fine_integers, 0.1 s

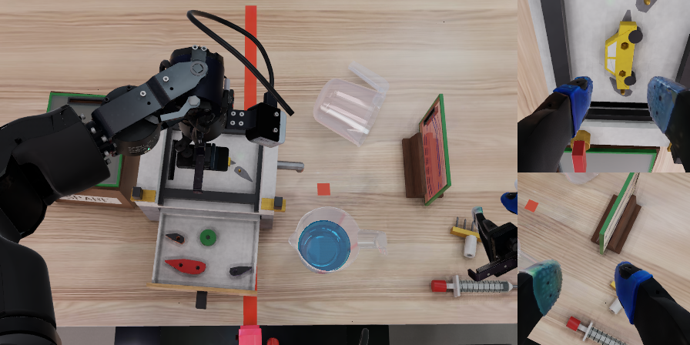R 209 -289 217, 65 29 -71, 41 -91 0, 34. L 309 51 148, 0 0 -100, -100 7 0, 36. Camera 44 -13 896, 29 0 -96, -1 -100 0
20888,-28850,21706,-27062,-5750,-11204,3356,30855,5082,14798,-21392,22961,33,3632

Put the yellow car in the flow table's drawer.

20902,-28844,21716,-27058,-5752,-11212,3434,30842,5030,14304,-21426,22996,11,3631
